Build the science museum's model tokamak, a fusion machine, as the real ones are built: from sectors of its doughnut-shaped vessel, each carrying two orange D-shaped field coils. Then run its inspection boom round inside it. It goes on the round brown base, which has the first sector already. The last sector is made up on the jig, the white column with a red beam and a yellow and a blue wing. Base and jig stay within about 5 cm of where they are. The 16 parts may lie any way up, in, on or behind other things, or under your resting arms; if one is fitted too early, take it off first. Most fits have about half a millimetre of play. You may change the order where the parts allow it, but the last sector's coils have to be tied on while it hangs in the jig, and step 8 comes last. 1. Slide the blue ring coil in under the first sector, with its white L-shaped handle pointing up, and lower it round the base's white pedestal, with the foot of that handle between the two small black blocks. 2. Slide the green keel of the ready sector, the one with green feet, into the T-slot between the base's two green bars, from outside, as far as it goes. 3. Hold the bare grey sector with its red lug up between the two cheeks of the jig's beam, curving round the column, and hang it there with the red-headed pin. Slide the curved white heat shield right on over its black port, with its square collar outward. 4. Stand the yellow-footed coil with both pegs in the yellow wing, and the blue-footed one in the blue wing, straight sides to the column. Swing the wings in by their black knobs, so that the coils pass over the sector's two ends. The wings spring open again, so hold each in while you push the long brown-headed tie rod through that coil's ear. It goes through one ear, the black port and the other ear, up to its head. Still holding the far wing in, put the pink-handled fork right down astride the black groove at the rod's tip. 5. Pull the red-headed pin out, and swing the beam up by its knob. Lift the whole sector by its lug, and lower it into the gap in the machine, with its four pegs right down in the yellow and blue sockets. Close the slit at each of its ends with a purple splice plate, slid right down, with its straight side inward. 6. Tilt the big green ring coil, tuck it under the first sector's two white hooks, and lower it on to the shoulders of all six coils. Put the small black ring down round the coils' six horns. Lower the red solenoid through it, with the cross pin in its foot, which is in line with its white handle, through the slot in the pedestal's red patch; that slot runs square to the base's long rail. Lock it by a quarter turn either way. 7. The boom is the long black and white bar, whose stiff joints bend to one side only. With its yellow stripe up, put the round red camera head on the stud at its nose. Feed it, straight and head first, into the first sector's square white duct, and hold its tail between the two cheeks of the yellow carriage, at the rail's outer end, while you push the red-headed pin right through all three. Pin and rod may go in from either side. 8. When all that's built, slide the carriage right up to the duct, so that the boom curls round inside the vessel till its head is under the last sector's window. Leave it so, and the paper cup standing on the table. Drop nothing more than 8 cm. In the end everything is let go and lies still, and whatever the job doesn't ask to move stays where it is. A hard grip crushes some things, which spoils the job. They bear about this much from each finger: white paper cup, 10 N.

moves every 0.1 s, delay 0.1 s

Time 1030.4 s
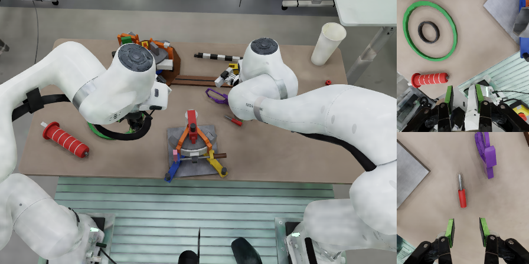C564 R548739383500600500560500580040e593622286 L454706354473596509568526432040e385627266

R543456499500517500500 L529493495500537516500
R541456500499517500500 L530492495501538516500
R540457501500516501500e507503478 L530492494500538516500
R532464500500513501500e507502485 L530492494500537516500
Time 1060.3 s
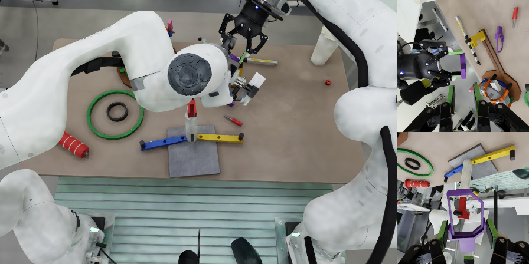C564 R527686400454568443585516451059e599634328 L520666384524571567454569444034e400622286

R500496498 L499499502
R500495498
R500496498
R500496498
R500498499
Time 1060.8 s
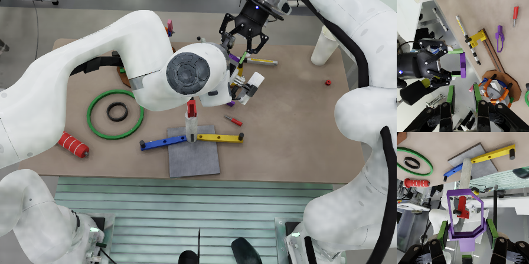C564 R527685400454568443585517451059e599634328 L520666385524571567454569444034e399622286

hold
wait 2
L503509508499500501500
L505515514
L507517516500501501500
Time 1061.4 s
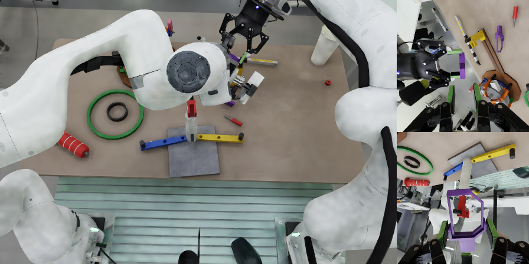C564 R527685399454568443586517451059e599634328 L520668386523571566454568443034e400622287

L505511512
L502507508
L502507508
L503507507
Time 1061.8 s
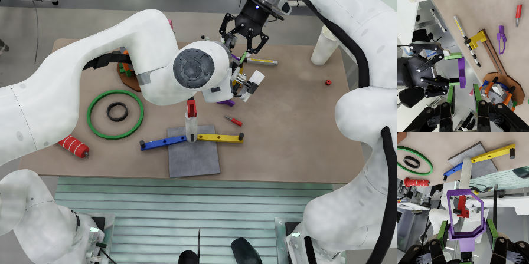C564 R527685399454568443586517451059e599634328 L522672391523572566452567444034e404622290

L502505506
L502504505
L502505506
L502505507
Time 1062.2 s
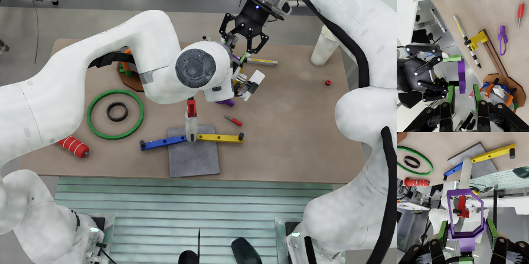C564 R527685399454568443586517451059e599634328 L523675393523572566452567444034e405623291

L501503505
L501501502
hold
L500500501500500500465
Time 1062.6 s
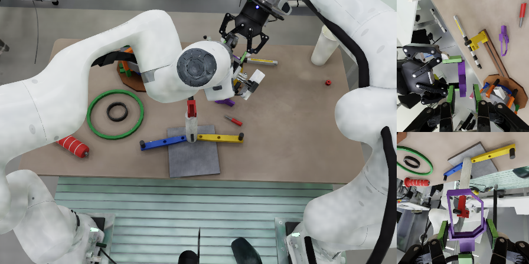C564 R527685399454568443586517451059e599634328 L523676394524572566453568444034e406623292

L500500501500500500465
L500500501500500500469
L501500500500500500478
L500501500500500500488
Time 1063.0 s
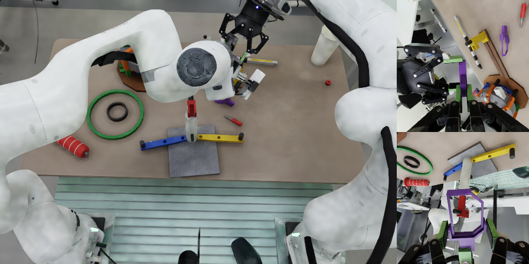C564 R527685399454568443586517451059e599634328 L524676394524571566453568444011e406623292

L500501500500500500490
L500501500500500500490
L500501500500500500490
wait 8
R500500500500500500523
R500500500500500500523
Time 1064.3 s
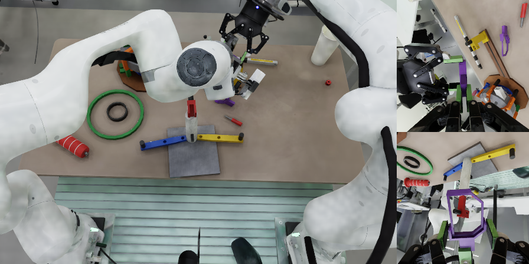C564 R527685399454568443586517451059e599634328 L524676394524571566453568444010e406623292

R500500500500500500523
R500501499500500500518
R508490509500500500510 L500495501
R516477519 L499498500
